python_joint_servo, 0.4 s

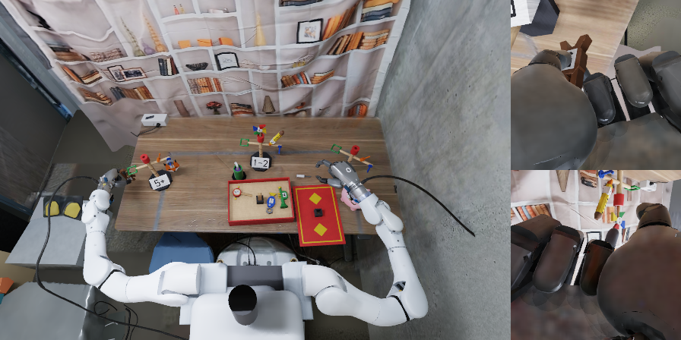R joints -100 -63 34 -110 -4 34 -1, 461 -280 327, 39 65 -65, -86 0 -52, 33, tips -38 -143 234, -37 -184 234, -9 -140 134, 11 -142 126, 27 -153 114. L joints 65 74 -1 -69 -8 -3 -14, 540 632 137, 28 -38 -88, 71 70 -7, 11, tips -35 158 223, -36 177 225, -13 148 138, 9 151 137, 24 157 120. Camera -110 -33 1416, 47 2 -88, 0 -100 -2
right.servo_j([-1.739, -1.104, 0.596, -1.916, -0.061, 0.590, -0.021])
right.gripper.move(0.033)
right.move_thumb(-0.038, -0.143, 0.234)
right.move_index(-0.037, -0.184, 0.234)
right.move_middle(-0.009, -0.140, 0.134)
right.move_ring(0.011, -0.142, 0.126)
right.move_little(0.027, -0.153, 0.114)
left.servo_j([1.141, 1.298, -0.013, -1.196, -0.141, -0.056, -0.252])
left.gripper.move(0.011)
left.move_thumb(-0.035, 0.158, 0.223)
left.move_index(-0.036, 0.177, 0.225)
left.move_middle(-0.013, 0.148, 0.138)
left.move_ring(0.009, 0.151, 0.137)
left.move_little(0.024, 0.157, 0.120)

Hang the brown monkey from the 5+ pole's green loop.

right.gripper.move(0.035)
left.servo_j([1.117, 1.227, -0.054, -1.240, -0.054, -0.008, -0.277])
left.gripper.move(0.000)
